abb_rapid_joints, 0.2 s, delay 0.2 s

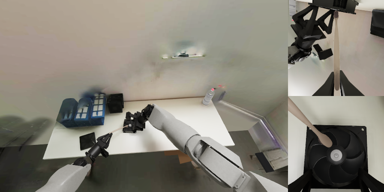R joints -38 0 54 36 13 -10 49, 616 137 36, 3 54 -84, 100 -3 1, 65. L joints -1 44 -39 -73 -123 36 -26, 513 269 115, 82 -57 -1, 56 80 -20, 8. Torso joints -135. Base. Camera 159 62 904, 63 1 -77, 0 -100 -1
T_ROB_R: MoveAbsJ [-37.7,-0.1,53.9,36.0,12.9,-10.5,49.2], vmax, fine, tool0;
T_ROB_R: g_MoveTo 65.1;
T_ROB_L: MoveAbsJ [-1.1,44.2,-39.0,-73.1,-122.9,35.6,-25.8], vmax, fine, tool0;
T_ROB_L: g_MoveTo 8.3;
Set_torso [-135.0];
Set_base [0.0,0.0,0.0];

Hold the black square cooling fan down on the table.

T_ROB_R: MoveAbsJ [-37.2,-0.4,54.1,36.2,13.2,-11.6,49.0], vmax, fine, tool0;
T_ROB_R: g_MoveTo 65.3;
T_ROB_L: MoveAbsJ [2.9,44.4,-42.3,-71.3,-121.3,34.4,-25.4], vmax, fine, tool0;
T_ROB_L: g_MoveTo 0.0;
